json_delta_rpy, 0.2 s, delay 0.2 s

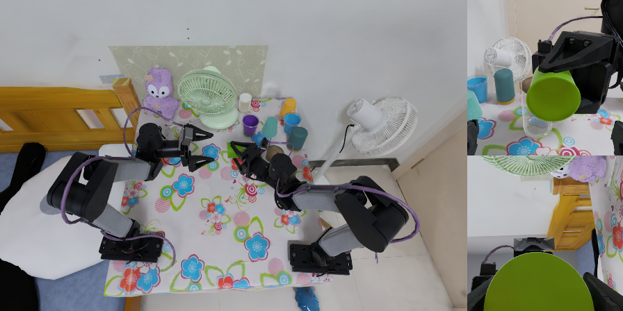R 280 -7 218, 61 79 -4, -3 -3 -100, 52. L 277 72 229, 13 -99 -1, -99 -13 2, 90. Camera -175 -13 909, 53 1 -85, 6 -100 3

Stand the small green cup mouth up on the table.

{"right": {"rotation": {"roll": 0.2, "pitch": 0.1, "yaw": 0.1}, "grip": 0.57}, "left": {"position": {"x": 0.0, "y": -0.2, "z": 0.7}, "rotation": {"roll": -0.1, "pitch": -0.1, "yaw": -0.1}}}
